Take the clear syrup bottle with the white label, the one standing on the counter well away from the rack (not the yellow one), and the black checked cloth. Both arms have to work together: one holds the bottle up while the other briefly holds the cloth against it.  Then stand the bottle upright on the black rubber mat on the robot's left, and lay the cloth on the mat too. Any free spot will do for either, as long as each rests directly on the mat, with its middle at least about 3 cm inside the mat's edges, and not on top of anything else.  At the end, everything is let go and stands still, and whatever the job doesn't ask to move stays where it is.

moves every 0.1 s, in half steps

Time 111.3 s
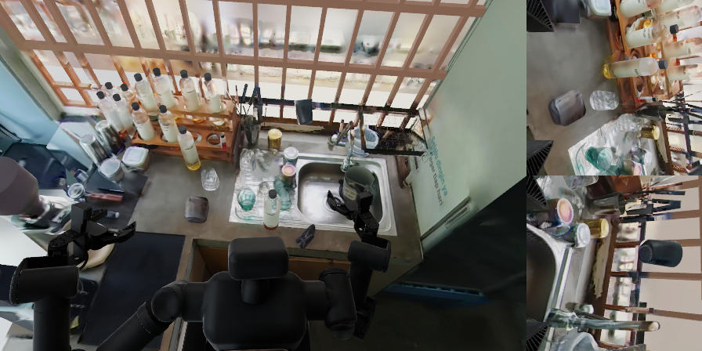C557 R577770411475527593596498526108e572798288 L385738361531557576592502461108e376738248

R499502499499496499500 L507504501
R497504497500492497500 L516506504500502500500
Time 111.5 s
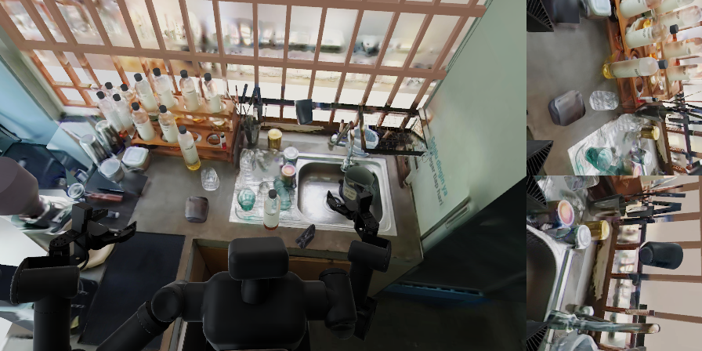C557 R577770411474527593596498527108e572798289 L386738361531557576592502461108e376738248

R496508493498484493500 L533512506501506499500
R493514490497476492500 L544518509501508499500e510494484
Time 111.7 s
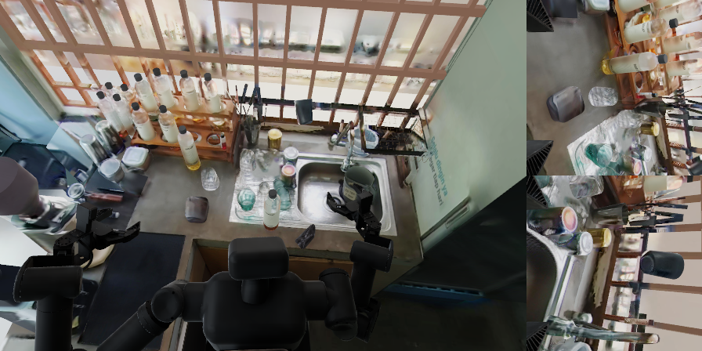C557 R576771410469528591594496533108e575797287 L388739362532557575591502459108e375739249

R494518489496470487500 L561526512503510497500e511494483
R493524485494464486500e574462474 L570536511500510497500
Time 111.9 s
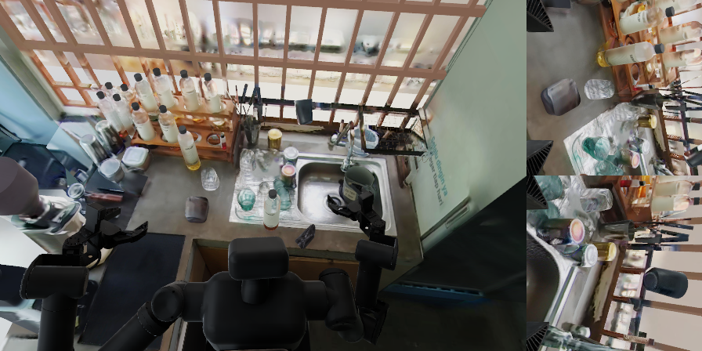C557 R574772409457531585588492547108e582793285 L396742364536556575590502456108e377738247

R490526482494458483500e583454480 L584540514500512497500
R491530480494454480500 L592538517503514497500
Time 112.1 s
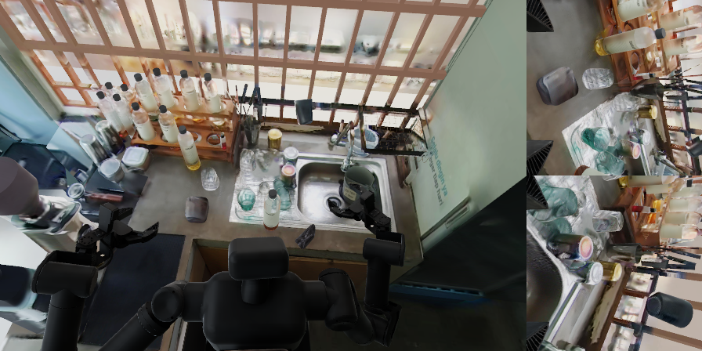C557 R572774407446535577578487561108e590789283 L405746365539555574588501452108e377739247

R490530482494452480494 L598540516503516497500
R487530482493450482494 L598540516503516497500
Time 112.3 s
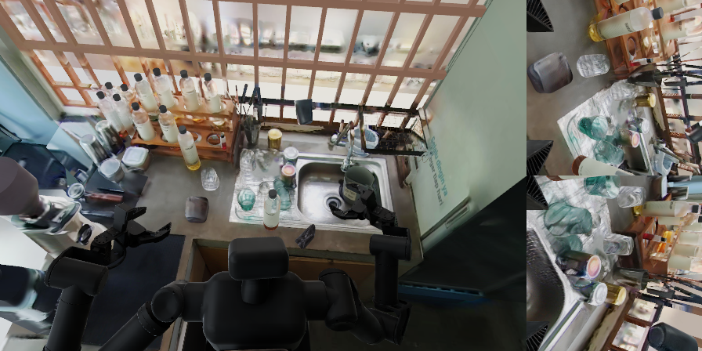C557 R570777404435540565564483575106e597784284 L414750367544553572585501448108e376741248

R487530482493450482493 L599540515501514496500
R488526483494452480500 L599540515501514496500
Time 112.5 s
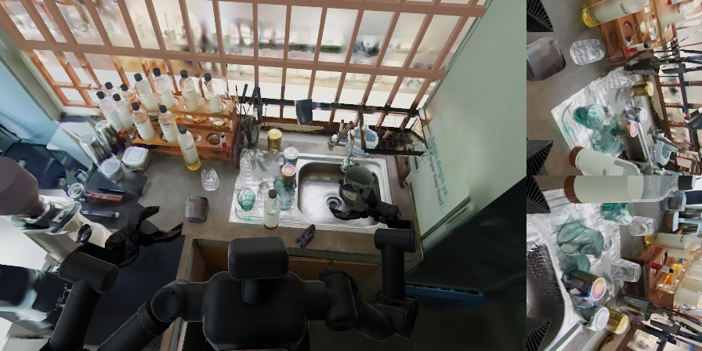C557 R569780402429545554552481583102e602780286 L422753369546552571583501445108e375741250

R486524483494452480500 L599542515501516496500
R486524483494450480500 L601544514501516496500
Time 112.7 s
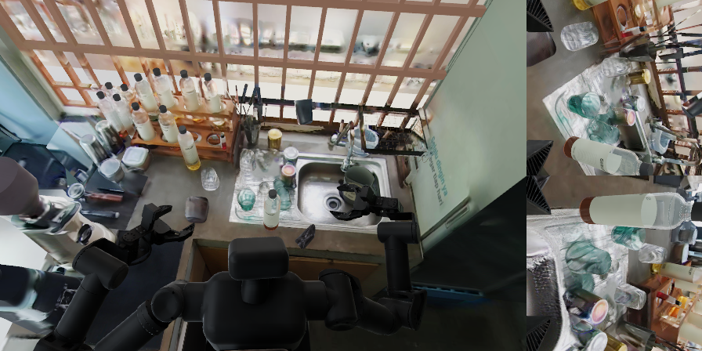C557 R567783400423553536530480593100e607774292 L434757372552550569580501440108e372741254

R486524483495450482500 L599544512501516496500
R486522486495452482500 L599544512500516497500
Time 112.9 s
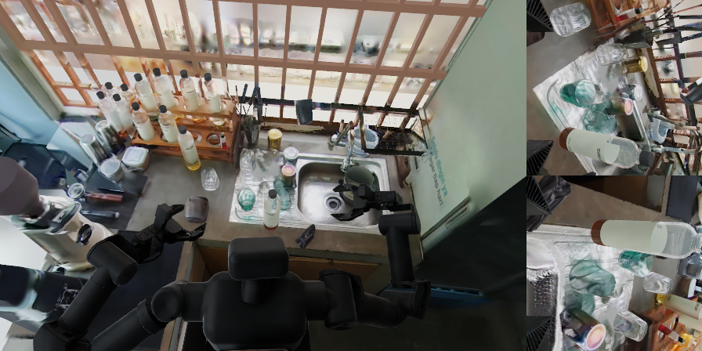C557 R566785398422557525516480597100e609770297 L441760373555549568578501437108e370740258

R486524486494452483495 L599546512499516496500
R486524486495450482495e517446572 L601546511500516494500
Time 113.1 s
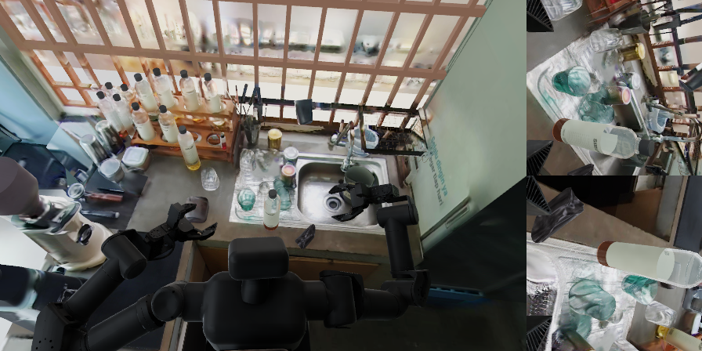C557 R563788395423563505492482598099e611766306 L453765376559547565574501432108e366737269

R484528485495450482495e507452573 L599548509499516496500
R488534480494450477500 L601548508499518496500
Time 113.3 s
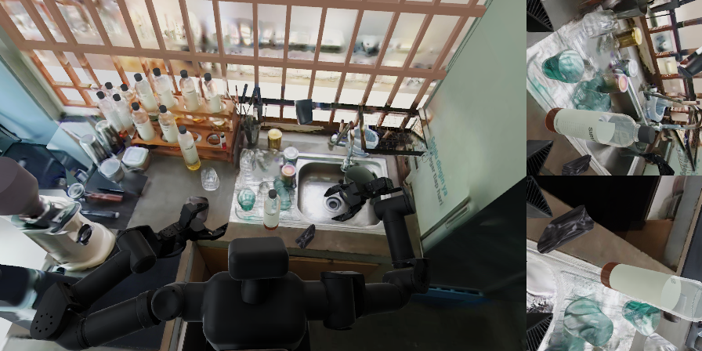C557 R563792392428569490472486595096e611761313 L464769378564546562570501428108e363734280

R481538485495450482500 L598548511500516497500
R476536485497450483500 L596550509500514497500
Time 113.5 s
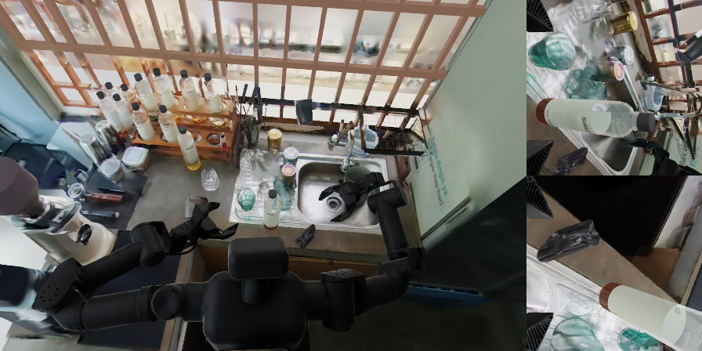C557 R560795391433571479459487590095e610760319 L471771379566544560567501426108e362732290

R490542482494456480500 L588546507499514499500
R491540483495460482500 L579544507499514499500
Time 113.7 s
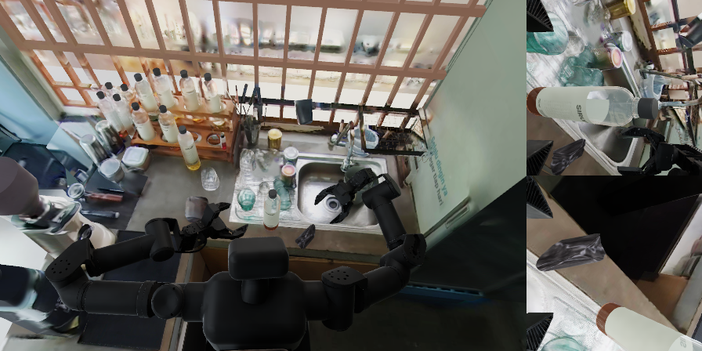C557 R558800388444576465441493580095e609752327 L482776381570543556562501422108e363728307

R493534487497466486495 L564534509499510499500
R493526490497472489495 L550530506499508499500
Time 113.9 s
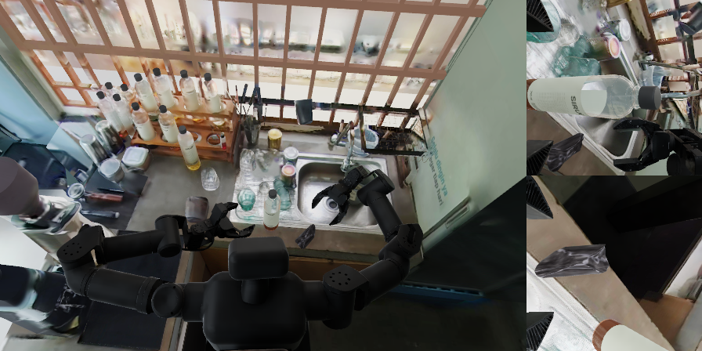C557 R557803387450577460433496574094e607749331 L487779382572543554560501420108e365727315

R496518493498480490495 L534520505
R496512496498486493500 L523516502500504500500
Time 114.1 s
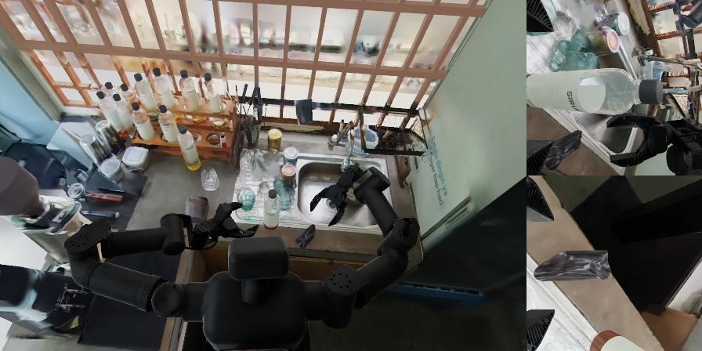C557 R557806386457579455427499568090e605747335 L492781382574542553558500419108e368727321

R499504499500494497500 L511508500
L503504500
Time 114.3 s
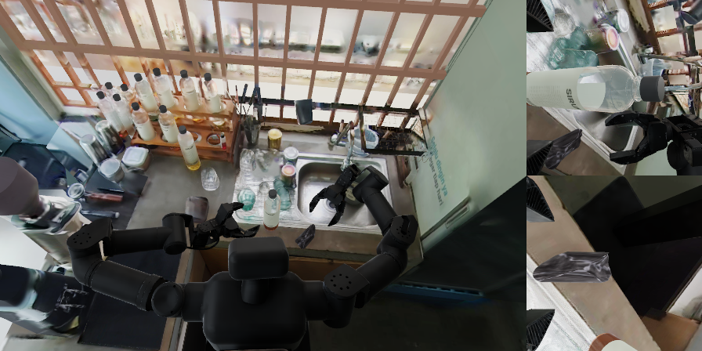C557 R557806386459579454426500567090e605746336 L493781382574542552558501418108e368727322

hold
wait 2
R496506496 L506504503
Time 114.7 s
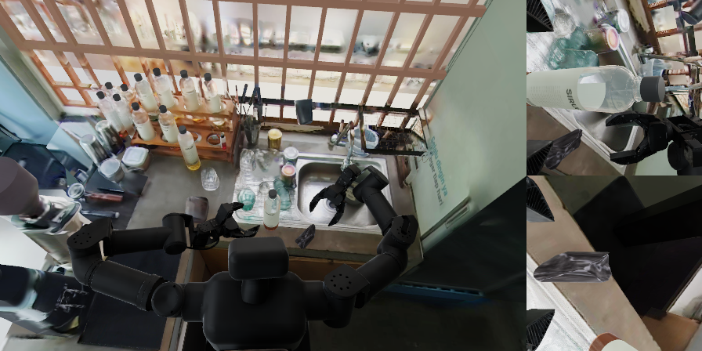C557 R557806386459579455426500567090e605746336 L493781382574542552558501418108e368728322

R491510492 L511506508
R485520480499498499500 L522510515
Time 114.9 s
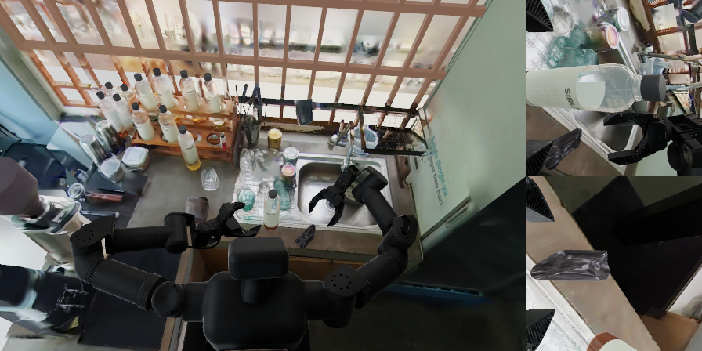C557 R555807385459579455426499567090e605746335 L494782383574542552557501418108e370728325

R481530473e507490496 L529512522
R477540467497496500500e507490496 L540518528
